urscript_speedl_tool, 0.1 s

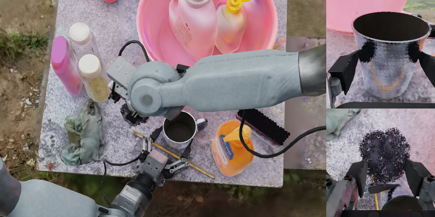R -61 1074 314, -16 98 15, 61 -3 80, 43. L 37 1136 275, 51 24 83, 85 0 -52, 75. Camera 1191, 0 96 28, 100 0 0

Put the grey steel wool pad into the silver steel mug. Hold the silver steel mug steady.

speedl(in_tool([-0.097, 0.023, -0.102, 0.23, -0.01, -0.66]), a=5) # right
rq_move(255) # right
speedl(in_tool([0.000, 0.000, 0.000, 0.00, 0.00, 0.00]), a=5) # left
rq_move(163) # left
